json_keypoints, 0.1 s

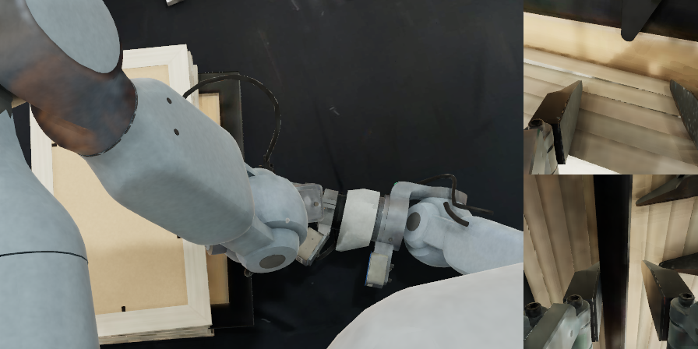R 367 63 87, 43 90 -4, 0 4 100, 26. L 369 100 116, 39 19 -90, -92 12 -38, 58. Camera 94 79 1175, 25 -6 -97, -21 -98 0
{"right": {"points": [315.8, -45.5, 91.9, 367.1, 61.9, 64.6, 367.3, 63.7, 110.4]}, "left": {"points": [321.8, 76.8, 224.4, 333.0, 104.2, 101.8, 404.5, 95.0, 131.0]}}

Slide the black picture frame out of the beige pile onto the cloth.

{"right": {"points": [318.3, -37.0, 89.2, 369.6, 70.3, 63.6, 369.8, 72.2, 104.3]}, "left": {"points": [321.9, 77.8, 224.3, 333.5, 105.8, 102.0, 404.4, 96.7, 130.9]}}
